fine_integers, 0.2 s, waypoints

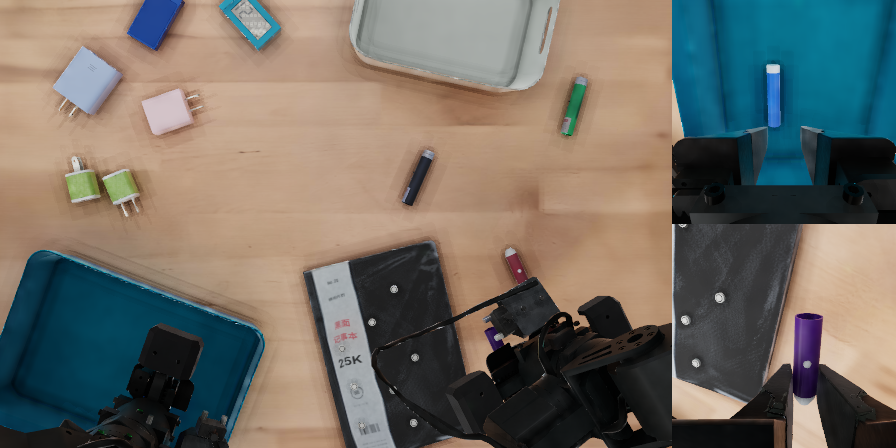R -167 -180 71, -12 25 -96, 42 -86 -28, 13. L -211 167 67, -1 -3 -100, 94 -35 0, 26. Camera 4 -3 858, -4 -1 -100, -1 -100 1
-16727,-18023,7105,-27938,-6446,944,1277,-21061,16675,6710,25670,17733,-447,2604

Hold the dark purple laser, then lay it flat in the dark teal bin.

-14997,-14030,9097,-24861,-8796,256,0,-19147,16156,9789,24288,16997,-3496,2766
